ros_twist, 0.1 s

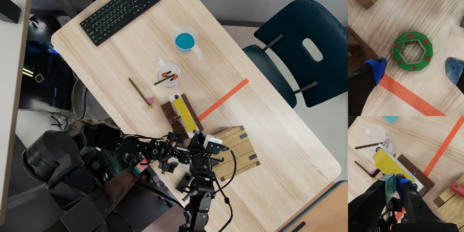R 312 -26 225, 49 62 -61, 56 -76 -32, 0. L 216 -54 28, 28 -38 -88, -81 -58 -1, 74. Camera 251 21 1074, 4 5 -100, 78 -62 0

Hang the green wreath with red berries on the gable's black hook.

right_twist: {linear: {x: 0.000, y: 0.000, z: 0.000}, angular: {x: 0.00, y: 0.00, z: 0.00}}
right_gripper: {position: 0.000}
left_twist: {linear: {x: -0.001, y: -0.016, z: -0.027}, angular: {x: 0.04, y: 0.03, z: -0.12}}
left_gripper: {position: 0.074}
